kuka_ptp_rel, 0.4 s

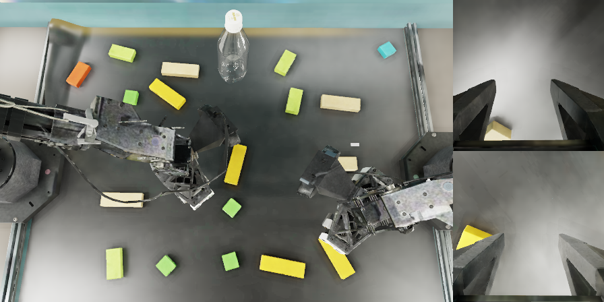R joints 19 -5 47 -6 46 58, -68 -212 50, 6 8 -99, 82 -57 1, 42. L joints -1 13 21 -1 56 -42, -8 97 50, -1 1 -100, -75 -66 0, 43. Camera -134 0 704, 27 1 -96, 2 -100 -1

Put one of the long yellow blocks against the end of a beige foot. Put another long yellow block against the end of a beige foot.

R: PTP_REL {A1 10.04, A2 3.20, A3 -3.55, A4 -4.41, A5 2.74, A6 25.39}
R: GRIP(43.0)
L: PTP_REL {A1 2.09, A2 8.17, A3 -12.83, A4 0.48, A5 4.78, A6 -13.57}
L: GRIP(43.8)
